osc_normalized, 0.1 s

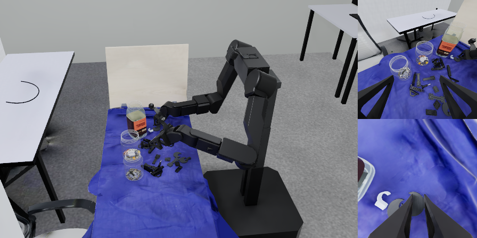R 504 -203 14, 41 -27 -87, -56 -83 0, 23. L 513 238 233, 71 -49 -50, -56 -83 0, 99. Camera 528 1575 1260, -8 -82 -56, -100 10 0

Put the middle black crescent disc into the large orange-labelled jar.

[-0.013, 0.002, 0.048, 0.003, 0.004, 0.002, 0.74, 0.000, 0.000, 0.000, 0.000, 0.000, 0.000, -1.00]
